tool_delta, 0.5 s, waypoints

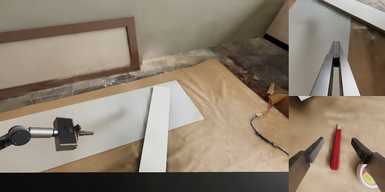R 340 782 121, -41 81 42, 70 -1 71, 54. L -296 702 346, 63 70 33, 47 0 -88, 0. Base. Camera 865, 0 75 66, 100 0 0

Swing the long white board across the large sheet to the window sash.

R500500500500500500501 L501500500500500500500 B500500528
